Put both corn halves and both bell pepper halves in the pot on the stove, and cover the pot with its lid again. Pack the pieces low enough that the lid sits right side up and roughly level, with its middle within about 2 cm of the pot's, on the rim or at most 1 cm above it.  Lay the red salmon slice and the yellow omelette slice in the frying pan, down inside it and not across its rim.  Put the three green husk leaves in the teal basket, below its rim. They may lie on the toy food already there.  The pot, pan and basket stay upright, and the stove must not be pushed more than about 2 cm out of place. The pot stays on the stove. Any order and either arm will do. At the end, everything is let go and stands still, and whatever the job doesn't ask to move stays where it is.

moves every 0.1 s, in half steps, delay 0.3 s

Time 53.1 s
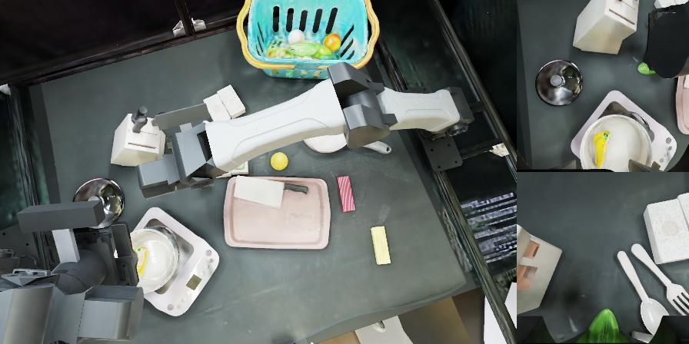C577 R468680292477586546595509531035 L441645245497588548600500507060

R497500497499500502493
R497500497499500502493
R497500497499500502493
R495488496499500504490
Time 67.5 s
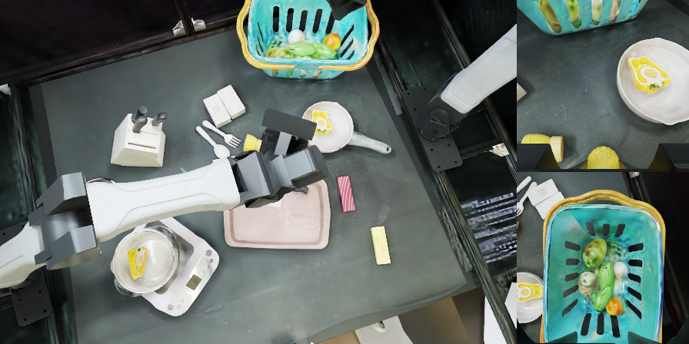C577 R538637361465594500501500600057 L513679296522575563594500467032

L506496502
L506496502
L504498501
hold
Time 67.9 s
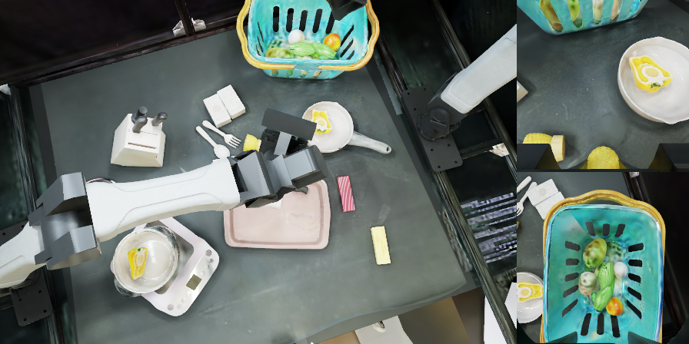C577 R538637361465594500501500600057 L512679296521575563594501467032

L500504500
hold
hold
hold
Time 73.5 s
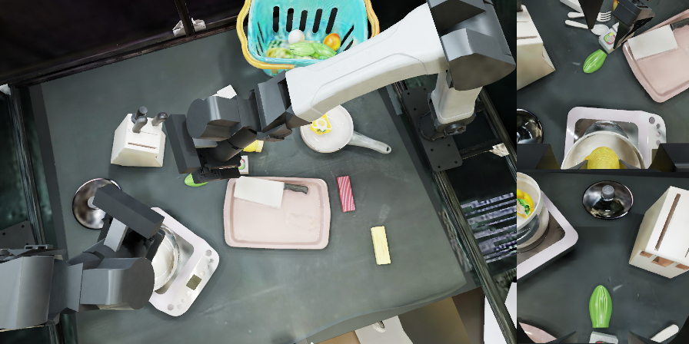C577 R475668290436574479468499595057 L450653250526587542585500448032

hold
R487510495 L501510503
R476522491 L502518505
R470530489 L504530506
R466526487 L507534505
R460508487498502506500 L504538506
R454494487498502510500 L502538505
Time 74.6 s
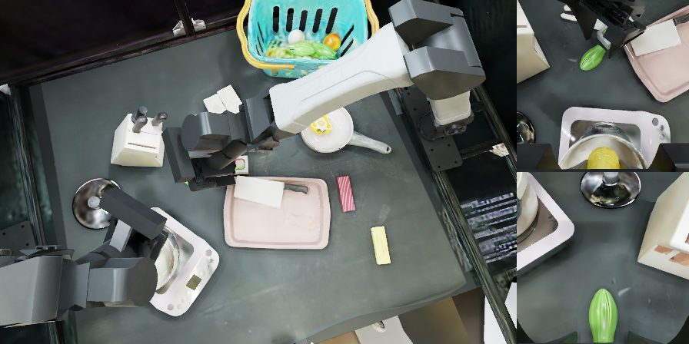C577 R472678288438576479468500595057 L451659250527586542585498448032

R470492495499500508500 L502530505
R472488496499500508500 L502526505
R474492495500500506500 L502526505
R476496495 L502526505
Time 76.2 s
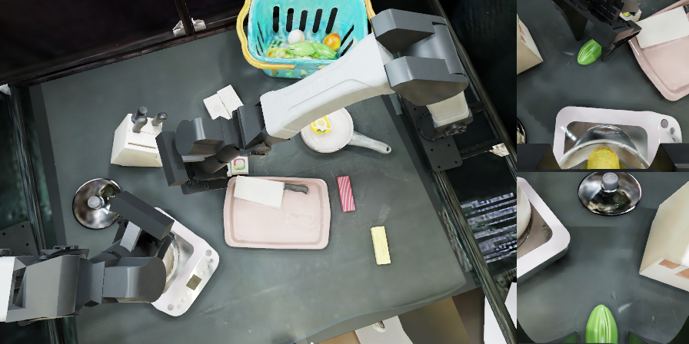C577 R467681287436574479468500595057 L451666250526587542585500448032

hold
hold
hold
R500500500500500500493 L502498501501502498514
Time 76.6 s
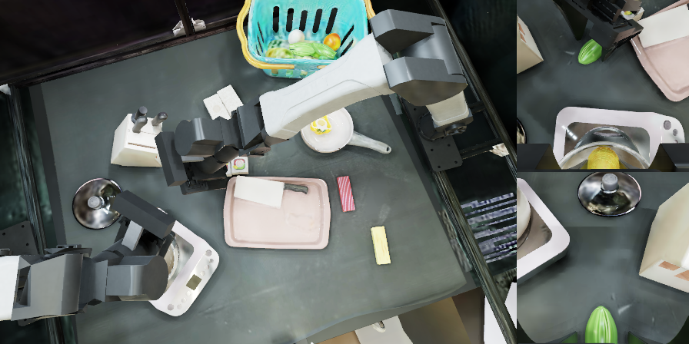C577 R467681287436573479469500595057 L451667250525587542586500448032

R500500500500500500493 L502498501501502498512
R499500502500500500487 L499498502502500501509
R500500506500502500487
R500500504500502500487
R500500506500502500487
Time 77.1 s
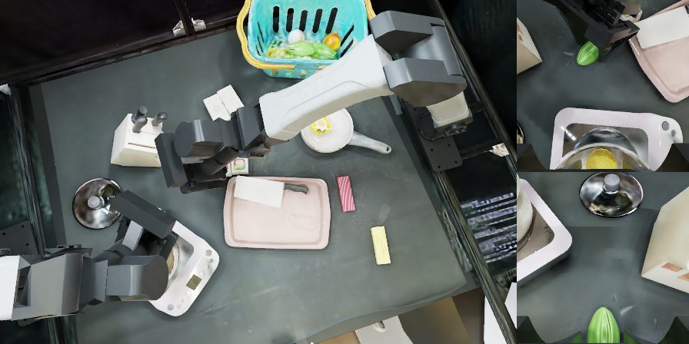C577 R467681287436573479468500595047 L451667250526587542586500448047

R500500506500502500493
R500500504500500500487
R501500503500500500493
R501500503500500500493
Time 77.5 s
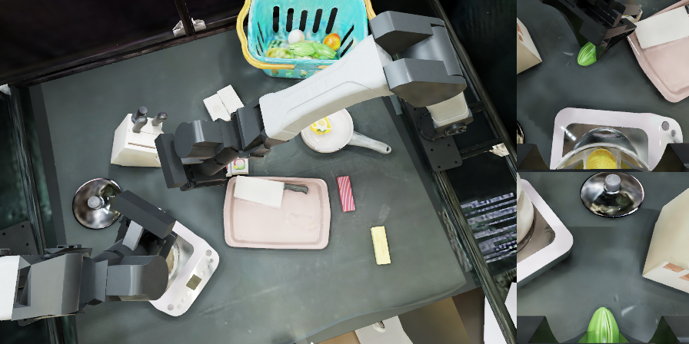C577 R467681286436573478468500595034 L451667250526587542586500448043

R501500503500500500493
R499490502 L502488501
R496478500 L503476499
R490458498 L507456498
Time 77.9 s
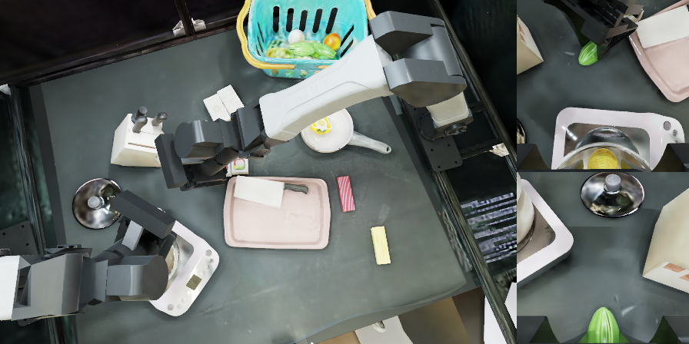C577 R467681286436573478468500595033 L451667250525587542586500448043

R484438496 L517434500499500491500
R481408506497500507490 L530412505499500487500
R486384516496500511490 L534396511499500485500
R506384536497502507490 L553414530504498484500
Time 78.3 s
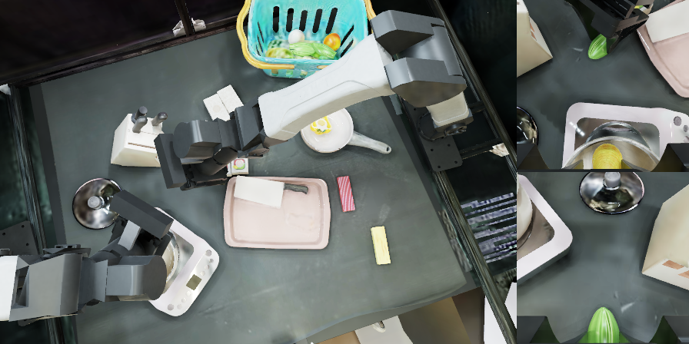C577 R468680287438576479468500595033 L448665250520588543585506448043

R517374551497504509490 L567440548507498486500
R520370556498504512490 L567464561509496493500
R528382557498504510490 L566492565511496500500
R541402556498502506490 L569502566511496500500
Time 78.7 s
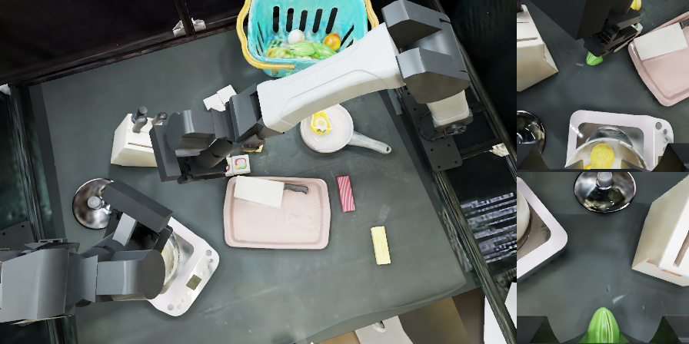C577 R470674291442579482471500596033 L452654253522587544586503450043

R550420555497502501490 L571504567511498498500
R542442537 L550498549508500496500
R547448535496498500490 L550498549508500496500
R556450538497498497490 L559498554510498497500
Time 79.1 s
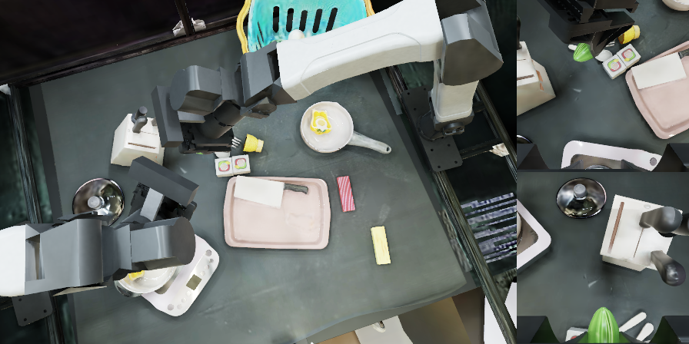C577 R474661301441579486476499597033 L461654263519585548588507453043

R567444548496500494490 L574504566512496496500
R544446536 L552502549510496497500
R542444535497500503490 L550502550509496499500
R553448535496498499490 L558502556510496497500
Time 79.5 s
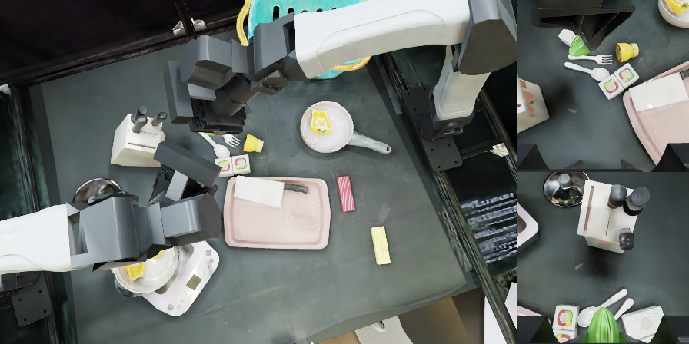C577 R480658308444582489479499598033 L468656270518584551588509454043

R566446546497500497490 L569506568511496498500
R545450534 L548506550510498497500
R545448534497498503490 L546504547508498496500
R555452535496498499490 L552500549508496496500
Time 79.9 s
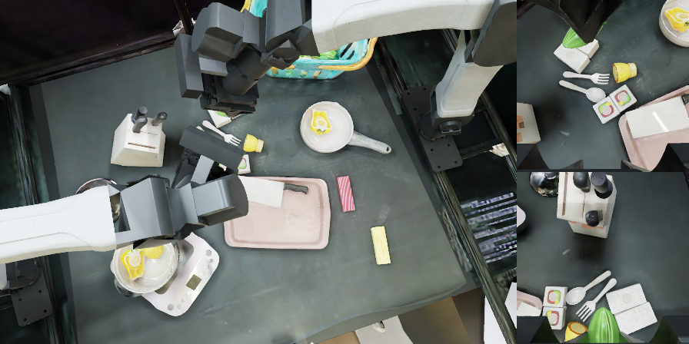C577 R488653318448585492484500599033 L477659279515582556590512458043

R564448547497500497490 L563504560510496497500
R541448534 L542504543507496498500
R539444534498498506490 L533506538506498500500
R544442536497498503490 L535504537506498500500
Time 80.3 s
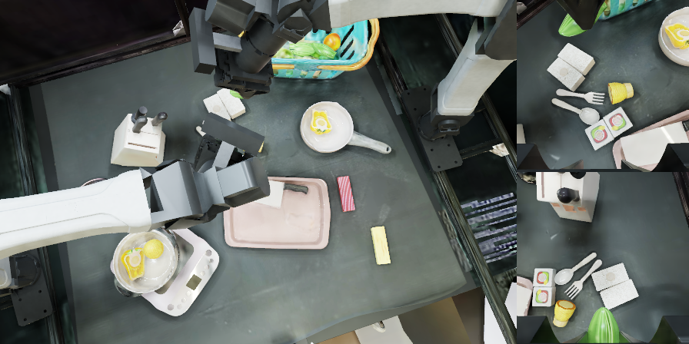C577 R494650325451587493487500599033 L483661285514580558590514459043

R552436549497500503490 L543504544507496498500
R527434536500500511490 L530504535506496500500
R525432535501498513490 L523506530
R537434539501498509490 L522502527
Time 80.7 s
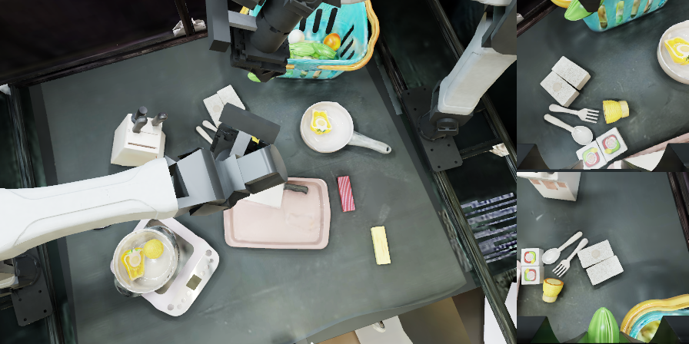C577 R503649333458591495491501600033 L489663291513578561591515461043

R550436550500500506490 L527502529505498498500
R532440540502500511490 L521500523
R531446537502498511490 L515500518
R539452540502498507490 L512500513
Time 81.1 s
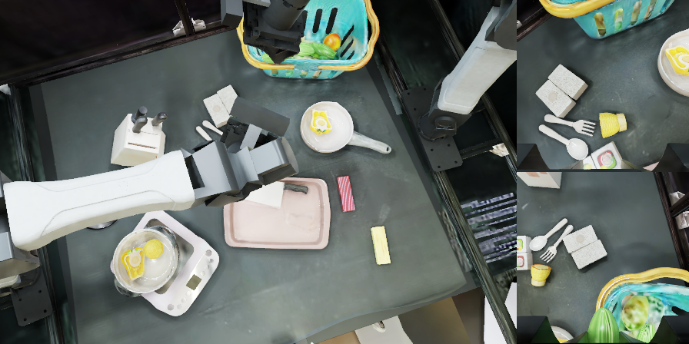C577 R511645342463593497495502600033 L492665296511577563591517463043

R549456552502500505490 L514498514
R530456539503498510490 L512498513
R525480531503498510490 L510500512
R526500529504498508490 L509500510
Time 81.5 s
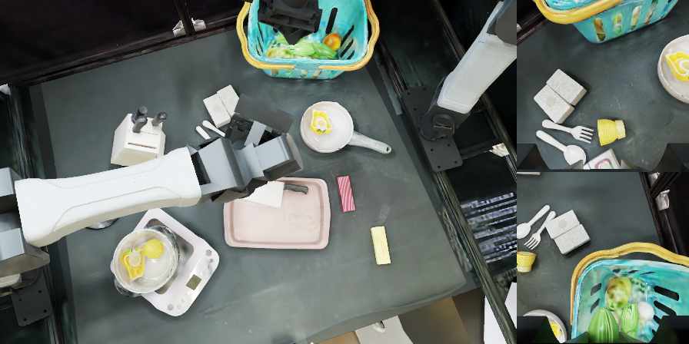C577 R518643351466594498499502600033 L494665297510576564592518464043

R536522535502500505490 L509498510
R537546522 L509498510
R527558508499496504490 L510498508
R518560496498494506490 L506500507
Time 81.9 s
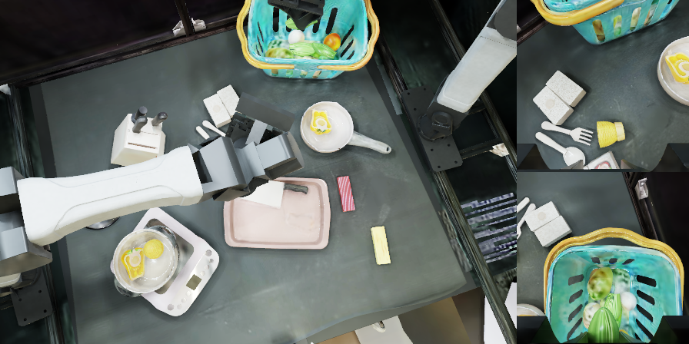C577 R522644359467594501502500600033 L494665298510576564592518464043

R514554490498494506490 L503500503
R511544489498494506490
R507534488497496507490
R505518487495496507490
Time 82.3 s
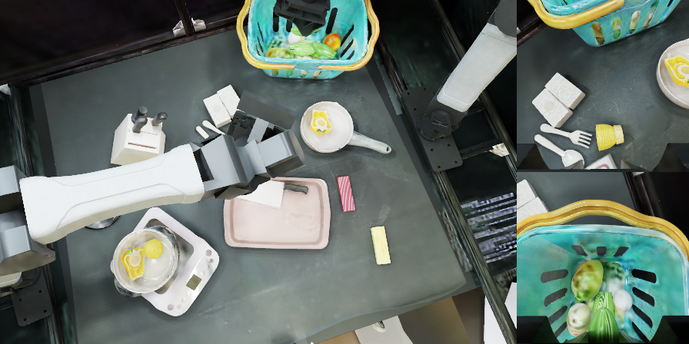C577 R526657363468595502503499600033 L495665299511576564592518464043

R505516487496496505490
R502514488496496505490
R505518487494496504490
R505518487495496502490
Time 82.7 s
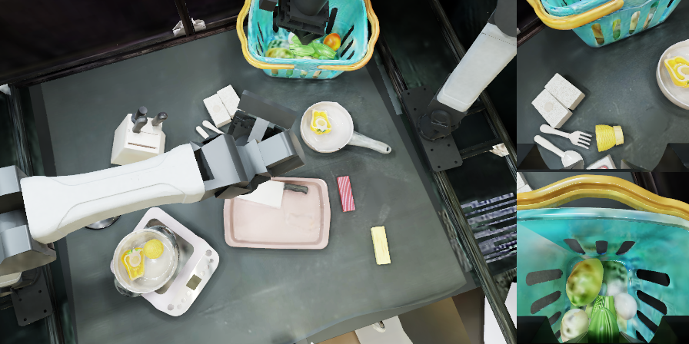C577 R527664363467594502502498600033 L495665299511576564592517464043

R505518487495496502490
R505518487495496502490
R505520487493496502490
R505518487495496502490
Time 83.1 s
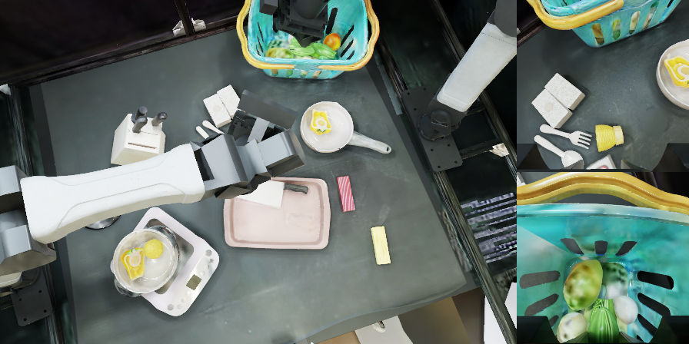C577 R526666363466594503502497600033 L495665299511576564592517464043

R505512487495498502490
R507506486495498502490
R505502487494498504490
R504502489494498504490
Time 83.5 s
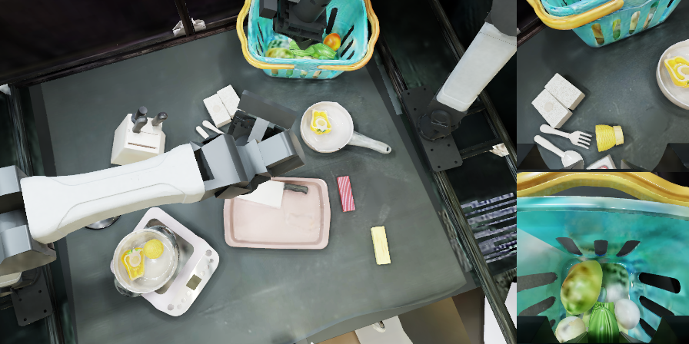C577 R526669363466594503502497600033 L495665299511576564592517464043

R504500489494496504490
R502500488494496504490
R502498490495498502490
R500494494
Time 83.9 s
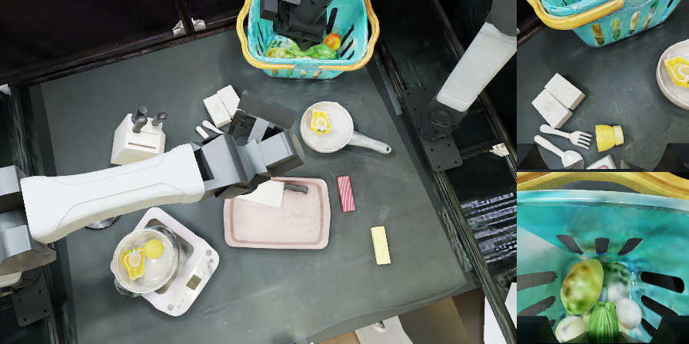C577 R527670363466594503502498600033 L495665299511576564592517464043

R500494496
R501494498
R501494498
R502494501
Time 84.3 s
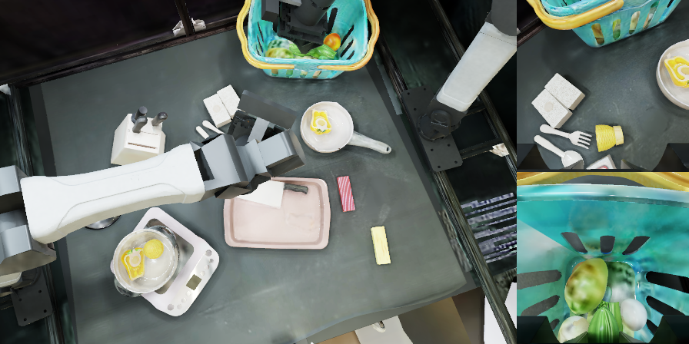C577 R527670362466594500501500600033 L495665299511576564592517464043

R502494501
R502494501
R502494501
hold
hold
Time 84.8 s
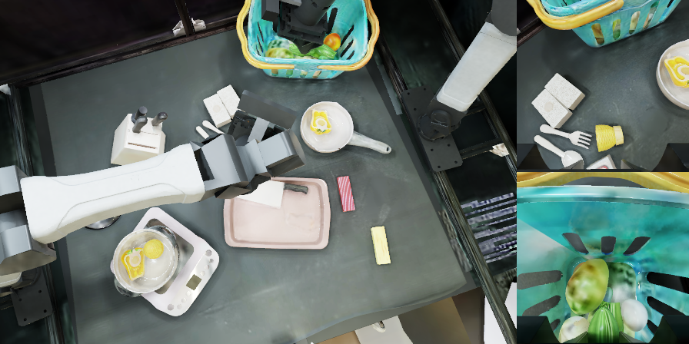C577 R527670361465594500501501600033 L495665299511576564592517464043

hold
hold
R499500502502500501514 L500500500500500500522
R499500502502500501513 L500500500500500500522
R500486500502500501510 L506514513500500500510
